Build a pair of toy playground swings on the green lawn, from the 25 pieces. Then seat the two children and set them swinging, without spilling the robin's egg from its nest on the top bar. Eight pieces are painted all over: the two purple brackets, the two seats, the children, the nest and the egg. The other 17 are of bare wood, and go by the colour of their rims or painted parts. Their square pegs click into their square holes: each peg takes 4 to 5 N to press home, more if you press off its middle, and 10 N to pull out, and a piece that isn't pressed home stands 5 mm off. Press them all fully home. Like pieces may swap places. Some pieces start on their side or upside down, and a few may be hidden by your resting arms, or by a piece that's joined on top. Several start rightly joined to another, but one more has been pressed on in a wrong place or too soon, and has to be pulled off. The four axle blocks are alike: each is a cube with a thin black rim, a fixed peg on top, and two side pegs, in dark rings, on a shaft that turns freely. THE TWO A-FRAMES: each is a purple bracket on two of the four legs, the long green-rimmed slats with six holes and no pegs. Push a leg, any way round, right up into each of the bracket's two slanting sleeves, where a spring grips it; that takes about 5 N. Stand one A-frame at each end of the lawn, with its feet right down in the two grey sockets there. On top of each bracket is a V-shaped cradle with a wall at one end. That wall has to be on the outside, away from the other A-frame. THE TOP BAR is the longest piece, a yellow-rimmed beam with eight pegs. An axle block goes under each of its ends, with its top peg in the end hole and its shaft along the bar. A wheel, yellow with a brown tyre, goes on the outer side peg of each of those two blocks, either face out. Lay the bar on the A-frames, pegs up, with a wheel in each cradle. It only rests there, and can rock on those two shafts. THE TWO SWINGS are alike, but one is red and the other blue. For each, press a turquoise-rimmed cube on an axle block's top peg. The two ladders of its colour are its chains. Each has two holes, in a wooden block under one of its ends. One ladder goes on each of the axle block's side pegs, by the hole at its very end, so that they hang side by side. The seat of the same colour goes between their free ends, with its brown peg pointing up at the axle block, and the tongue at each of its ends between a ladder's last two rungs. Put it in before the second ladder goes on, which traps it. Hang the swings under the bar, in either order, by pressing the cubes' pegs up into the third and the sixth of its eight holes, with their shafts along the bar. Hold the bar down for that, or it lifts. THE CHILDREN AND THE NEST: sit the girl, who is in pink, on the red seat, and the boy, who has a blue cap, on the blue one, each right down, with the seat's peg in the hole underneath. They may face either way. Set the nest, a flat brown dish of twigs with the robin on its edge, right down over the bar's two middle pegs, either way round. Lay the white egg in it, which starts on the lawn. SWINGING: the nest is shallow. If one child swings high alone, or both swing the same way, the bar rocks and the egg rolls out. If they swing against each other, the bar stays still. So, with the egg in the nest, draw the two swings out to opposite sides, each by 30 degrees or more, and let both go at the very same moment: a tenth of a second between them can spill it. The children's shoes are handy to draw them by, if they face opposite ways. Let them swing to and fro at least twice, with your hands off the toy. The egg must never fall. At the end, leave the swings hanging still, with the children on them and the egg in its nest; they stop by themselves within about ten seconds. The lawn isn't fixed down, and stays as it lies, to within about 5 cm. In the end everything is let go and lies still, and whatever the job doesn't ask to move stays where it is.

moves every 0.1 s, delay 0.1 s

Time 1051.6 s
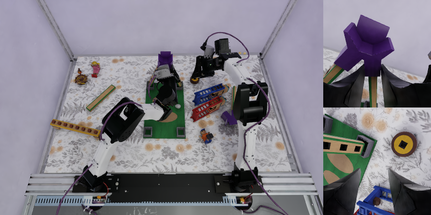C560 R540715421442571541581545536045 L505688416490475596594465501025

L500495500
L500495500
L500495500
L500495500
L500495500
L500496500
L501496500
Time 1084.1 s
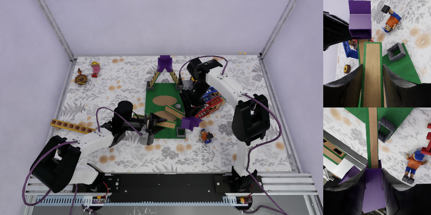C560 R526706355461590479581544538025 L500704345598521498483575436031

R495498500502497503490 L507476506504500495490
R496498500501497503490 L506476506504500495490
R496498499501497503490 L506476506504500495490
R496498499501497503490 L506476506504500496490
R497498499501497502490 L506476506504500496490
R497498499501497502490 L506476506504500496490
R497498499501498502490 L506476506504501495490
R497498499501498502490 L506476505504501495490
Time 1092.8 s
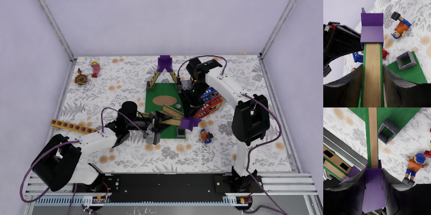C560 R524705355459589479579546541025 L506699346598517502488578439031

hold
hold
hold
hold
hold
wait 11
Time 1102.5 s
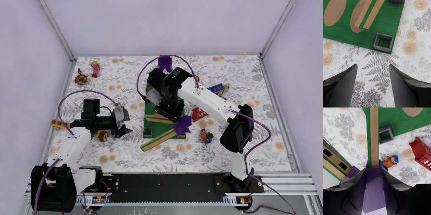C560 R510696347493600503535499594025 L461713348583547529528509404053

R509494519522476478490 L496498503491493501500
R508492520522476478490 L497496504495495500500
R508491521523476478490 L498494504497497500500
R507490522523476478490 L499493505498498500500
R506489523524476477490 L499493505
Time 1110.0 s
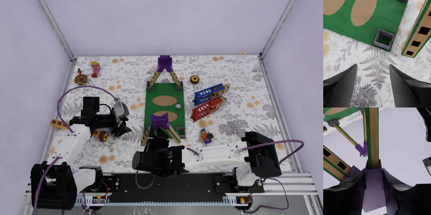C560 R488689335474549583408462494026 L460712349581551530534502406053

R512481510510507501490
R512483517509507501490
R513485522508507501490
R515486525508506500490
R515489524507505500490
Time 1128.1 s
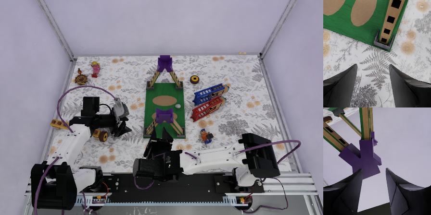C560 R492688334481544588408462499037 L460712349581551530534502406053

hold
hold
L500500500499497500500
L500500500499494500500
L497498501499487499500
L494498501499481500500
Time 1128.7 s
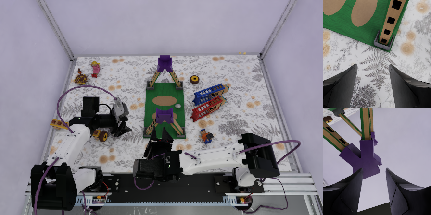C560 R492688334481544588408462499037 L460710350580550533537501407053

L489500501497476500500
L486501503496473501500
L482502505495471500500
L479503506494470500500
L474503506494469500500
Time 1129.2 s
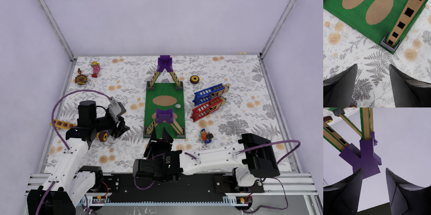C560 R492688334481544588408462499037 L456707349569549553561500421053

L471503507494468500500
L469505506494467500500
L468507504493467500500
L466510502493467500500
L465510501493467500500
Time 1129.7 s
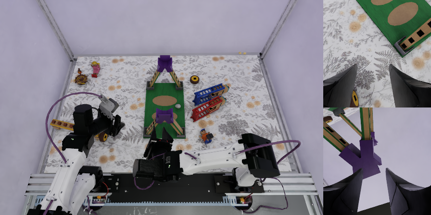C560 R492688334481544588408462499037 L448703351549549572583498444053

L463511501493467501500
L462512501492466500500
L460512501493466500505
L460509501495466500505
L459507502496466501505
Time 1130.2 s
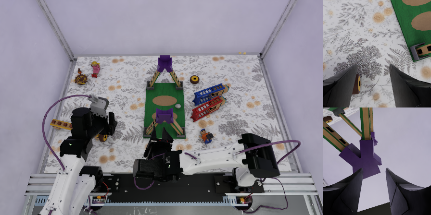C560 R492688334481544588408462499037 L438704351524554581597494475057

L459506502496466501500
L458505502497466501500
L458504502497466501500
L458503502498466501500
L459502502499466501500
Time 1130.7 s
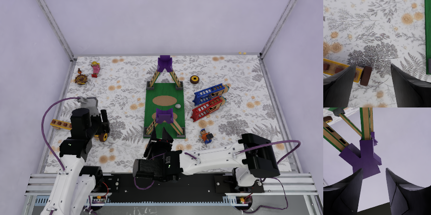C560 R492688334481544588408462499037 L427707351498559581599493508058

L459500502500466502500
L459498502500466502500
L459497502500466503505
L459496502501465503505
L460497502502465503505
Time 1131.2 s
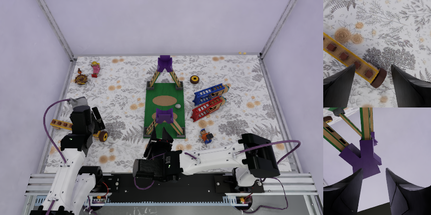C560 R492688334481544588408462499037 L416711351472564572591495540063

L460498501502465503500
L461498500502465503500
L462497500502466504500
L465497499502467505500
L467496498502469505500
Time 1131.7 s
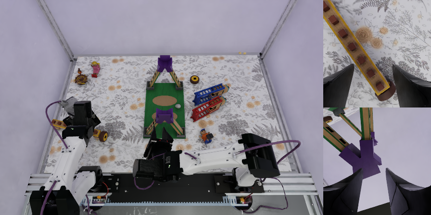C560 R492688334481544588408462499037 L407714352451567555573497569064

L472495497503473505500
L475494497503475505500
L477493497503477506500
L478495497502478506500
L479495495501480506500
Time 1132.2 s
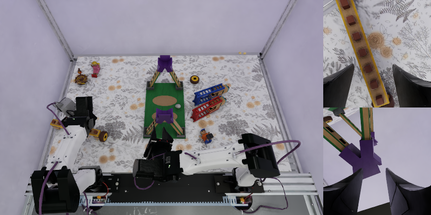C560 R492688334481544588408462499037 L402717353440569540555499584064

L480495495501478507500
L481495495500476507500
L483494495500476507500
L486494493500479507500
L488492492501485508500
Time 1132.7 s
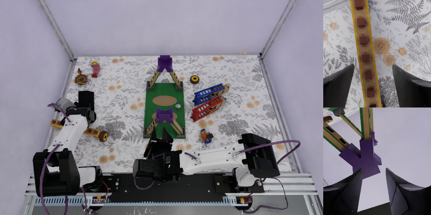C560 R492688334481544588408462499037 L399718353433570525535500594064

L489491492501489508500
L489491493500493508500
L490491495500495508500
L490491496500496508500
L491491496500496508500
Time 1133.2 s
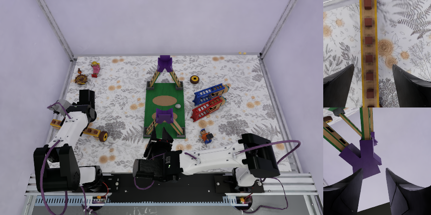C560 R492688334481544588408462499037 L398718352432570521529499596064

L491491496499496508500
L491491496499497508500
L490491497499497508500
L490491497500497508500
L491491497500497508500
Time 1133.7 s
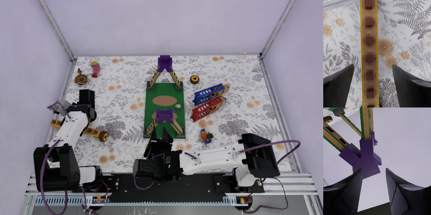C560 R492688334481544588408462499037 L398718352432570521529500596064

L491491497500497508500
L491491497499497508500
L491491497500497508500
L491491497500497508500
L491491497500497508500
L491491497500497508500
L491491497500497508500
L491491497500497508500
L491491497500497508500
L491491497500497508500
L493492497500498507500
L495494498500499505500
L496496498499499503500
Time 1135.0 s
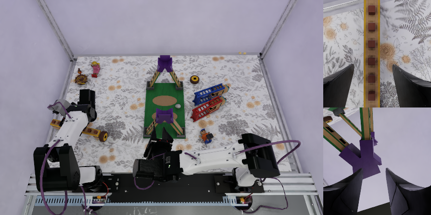C560 R492688334481544588408462499037 L396717352428567519527501596064

L497497499
L497497499
L497497499
L497498498
L497498498
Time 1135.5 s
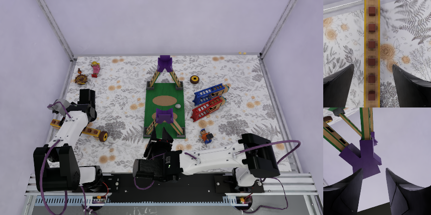C560 R492688334481544588408462499037 L396716352428566519527501596064

L497498499
L497498499
L497498499
L497498499
L493504499
L489510500500499502500
L486517502
L484523501
L485526499
L489521500
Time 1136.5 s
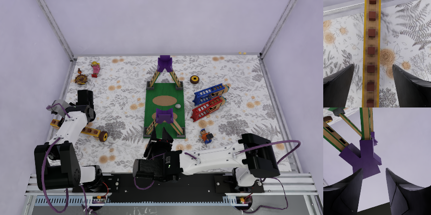C560 R492688334481544588408462499037 L393720352426565518524501597064

L492517502
L494515501
L494517500
L494518498
L495517498
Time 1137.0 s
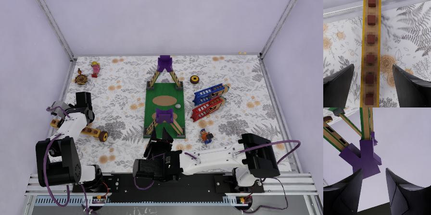C560 R492688334481544588408462499037 L390723354425564519524500597064

L497516498
L497515498
L498514497
L499513496
L501512496
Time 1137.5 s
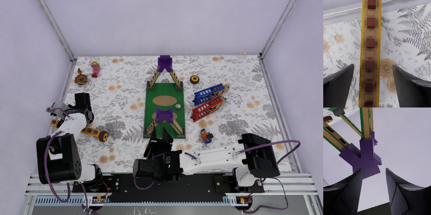C560 R492688334481544588408462499037 L388725354425563519524500597064

L501511495498502498500
L502511495498502498500
L502511494498502498500
L501511494498502498500
L501511495498502498500
L501510495498502498500
L501510495498502498500
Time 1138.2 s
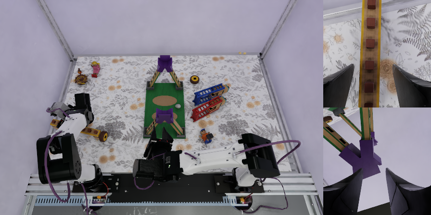C560 R492688334481544588408462499037 L388725354425563519524500597064

L502510495498502498500
L502510495498502498500
L501510495498502498500
L501510495498502498500
L502510495498502498500
L502510495498502498500
L501510495498502498500
L501510495498502498500
L502510495498502498500
L502510495498502498500
L502510495498502498500
L502510495498502498500
L501510495498502498500
L501509495498502498500
L500505498
L500503500
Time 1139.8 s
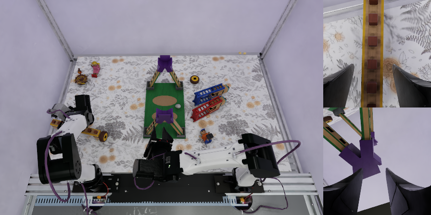C560 R492688334481544588408462499037 L389727353426564519525501597064

L500502500
L500502499
L500502499
L500502499
L500502499
L500502499
L500502499
L500502499
L500502499
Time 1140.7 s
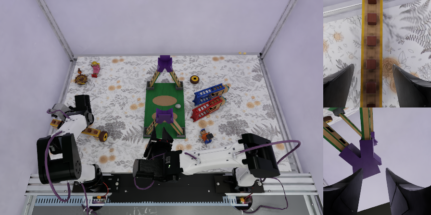C560 R492688334481544588408462499037 L389728353426565519526501597064

hold
hold
hold
hold
L500500499500500500460
L500500499500500500460
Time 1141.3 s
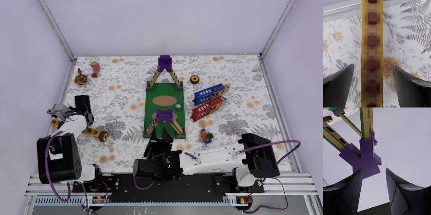C560 R492688334481544588408462499037 L389728353427565519526501596053

L500500500500500500460
L499499500500500500469
L500499500500500500470
L500499500500500500470
hold
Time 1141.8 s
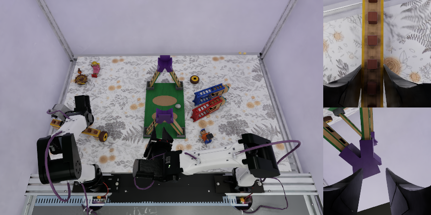C560 R492688334481544588408462499037 L389728353427565519526501596031

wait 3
R499493502500500503500
R498485503500500505500
R497470505499501512500
R495456507499502519500
R496451511497504524500
R498454515495505525500
R500463521493507526500
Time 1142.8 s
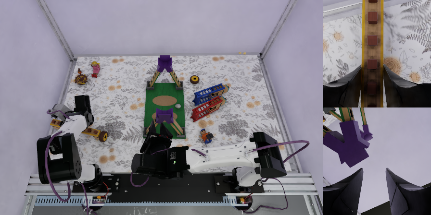C560 R491673335474540588417444501037 L389728353427565519526501596031

R500471523491507526500
R499477524490507526500
R498479524490506528500
R498481526490506529500
R499482527490506529500
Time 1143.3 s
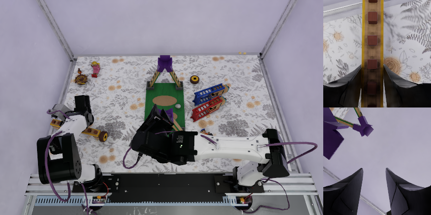C560 R493662344473539588437424514037 L389728353427565519526501596031

R498482529490506530500
R497482530490507531500
R497485531490506531507
R497486532490506532507
R496490533490506531510
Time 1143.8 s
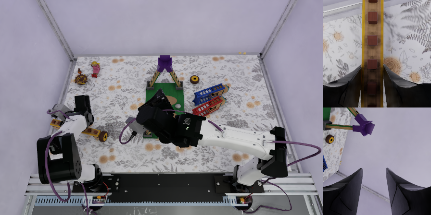C560 R497655356472538588465411528043 L389728353427565519526501596031

R496491534491506531505
R495493536491506531507
R493497538491506531500
R493500540491505530507
R493501542491505530505
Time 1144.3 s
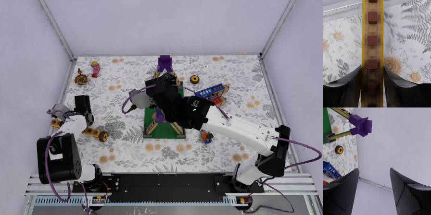C560 R501651370472537589499408539052 L389728353427565519526501596031

R495502543492505530507
R496501544492505531500
R498503546492505531507
R499503547493505531505
R494503534495502525500
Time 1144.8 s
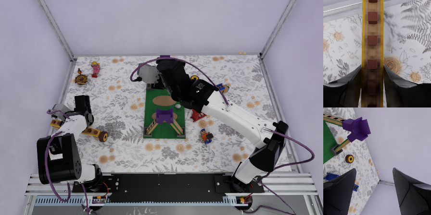C560 R507652385474538589532416545063 L389728353427565519526501596031

R494505534495502524505
R496505536495502524505
R496503534496501522500
R503507539496503522505
R503509539496503523505
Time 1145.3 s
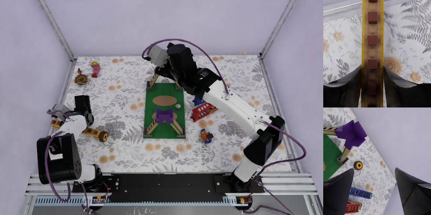C560 R512655396475538589552428546069 L389728353427565519526501596031

R500507535497502521500
R504509538496503522506
R506511539496503522505
R506510537497502521500
R509514538496503521506
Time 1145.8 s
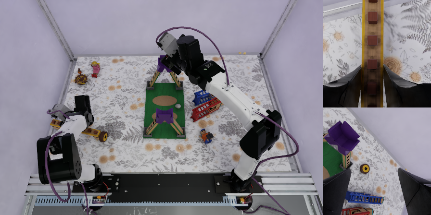C560 R519661408476540588570444545077 L389728353427565519526501596031

R509517538496502521506
R509518537496502521500
R511521537495503520500
R512523535495503519500
R513525534495503519500
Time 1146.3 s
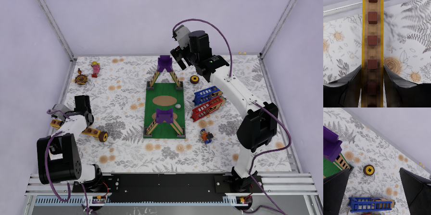C560 R528670419478544587583461541083 L389728353427565519526501596031

R513528531494503518500
R514531529494502517500
R513533528494502517500
R512536524494502515500
R511540521493502514500
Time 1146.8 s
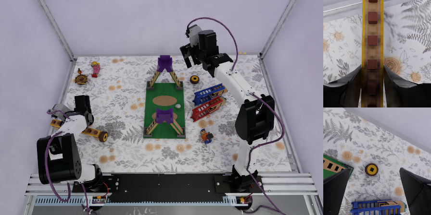C560 R538682427479550584591478536083 L389728353427565519526501596031

R511544518492502513500
R505536513494500510500
R505542509493500509500
R504546506492499508500
R506553506491500508500
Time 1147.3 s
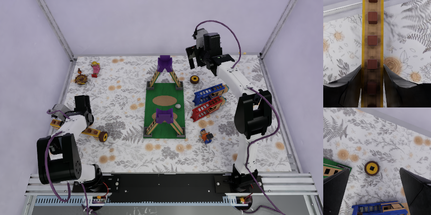C560 R542693430479556580594489532083 L389728353427565519526501596031

R505545506492499507500
R505547503492499505500
R502543500492499505500
R501543498492498504500
R502543498493498504500
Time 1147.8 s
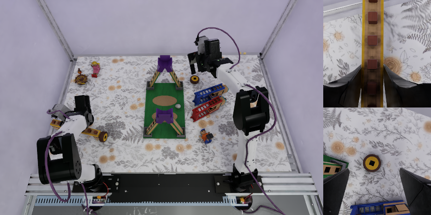C560 R544706430480563575595494530083 L389728353427565519526502596031

R502538498494498504500
R502533498495499504500
R501527500496498504500
R500525501497498504500
R500526500496498504500
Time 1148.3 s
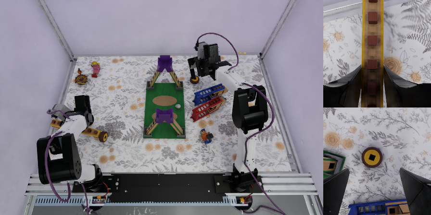C560 R545713428481568571595495530083 L389728353427565519526502596031

R500527500496498504500
R500527499496498504500
R500527499496498504500
R500524499497498504500
R500521500497498504500
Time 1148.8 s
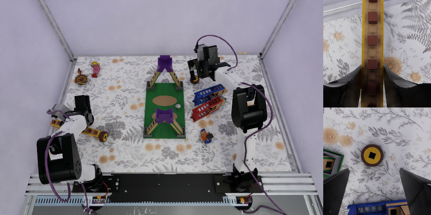C560 R546717427481570569595496530083 L389728353427565519526501596031

R500518501498498504500
R500516501498498504500
R500516501499498504500
R500516501499498504500
R500516501499498504500
R500515502499498504500
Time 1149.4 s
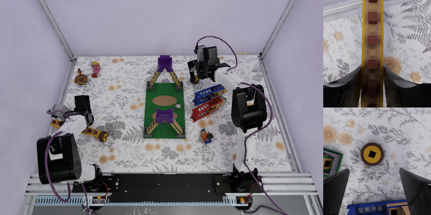C560 R546718427481571568595496530083 L389728353427565519526501596031

R500514502499498504500
R500513502499499503500
R499511501499499503500
R498510501499498503500
R498510501499498503500
R498511501499498502500
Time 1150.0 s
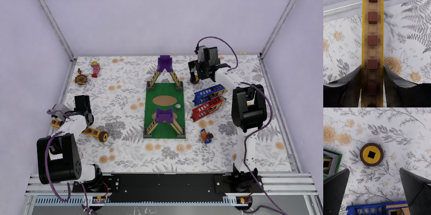C560 R546719427480570568595498530083 L389728353427565519526501596031

R499511501
R499511501
R499510501
R499510501
R499510501
R499510501
R499510501
R499509501
R500507500
